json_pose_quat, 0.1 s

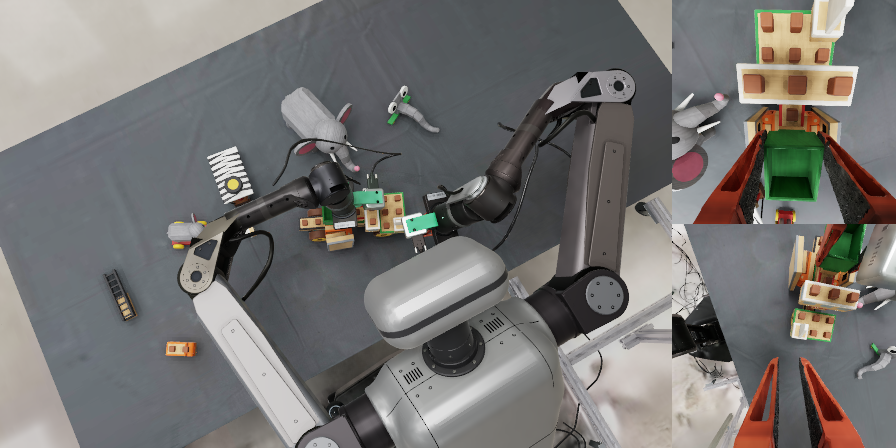R 246 -129 229, 16 29 -94, 96 -28 7, 21. L 374 -13 157, -7 -16 -98, -91 42 0, 52. Camera 151 139 1281, 18 -10 -98, -49 -87 0
{"right": {"position": [0.246, -0.129, 0.229], "rotation": [0.070, -0.786, -0.595, -0.154], "gripper": 0.021}, "left": {"position": [0.374, -0.013, 0.157], "rotation": [0.073, 0.538, -0.838, 0.049], "gripper": 0.052}}

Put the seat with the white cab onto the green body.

{"right": {"position": [0.246, -0.130, 0.229]}, "left": {"position": [0.372, -0.014, 0.154], "rotation": [0.074, 0.539, -0.838, 0.048], "gripper": 0.039}}
